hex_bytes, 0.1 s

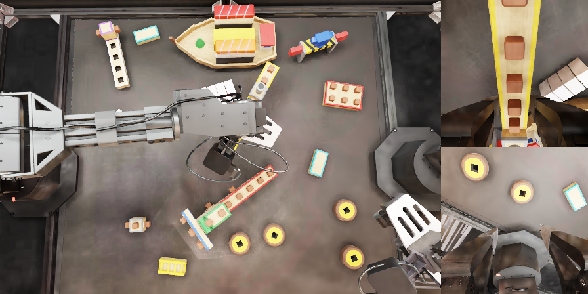R 313 522 -86, 0 100 0, -59 0 81, 50. L 57 603 149, 11 97 23, -88 -1 48, 31. Camera 697, 0 99 13, 100 0 0

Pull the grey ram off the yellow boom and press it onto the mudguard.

7F48468057FE80D80F54E7B87A081B81680086EFFF
